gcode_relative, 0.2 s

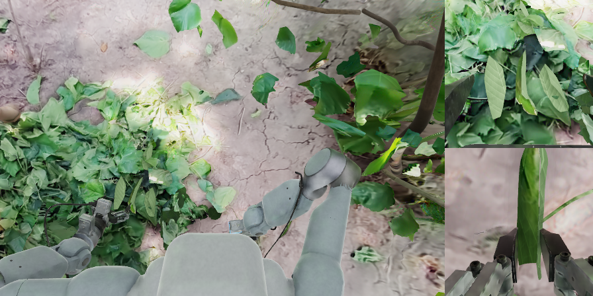R 236 -131 77, 0 0 -100, 99 13 0, 21. L 320 372 263, 72 -19 -66, -26 -97 0, 101. Camera 40 -5 1561, 36 0 -93, 2 -100 1

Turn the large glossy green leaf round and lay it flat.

T1 G91 G1 X8.6 Y16.1 Z-0.1 A0.2 B0.1 C17.4 S0.0
T2 G91 G1 X0.0 Y0.0 Z0.0 A0.0 B0.0 C0.0 S101.3
